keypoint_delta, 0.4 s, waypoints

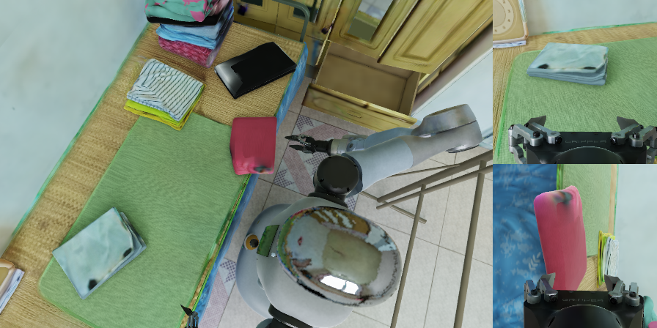R 182 1132 461, -87 40 30, -37 -92 14, 74. L -255 1054 -205, -66 58 48, 60 2 80, 103. Camera 1233, 0 95 30, 100 0 0

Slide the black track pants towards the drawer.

R482473568537522520529542546
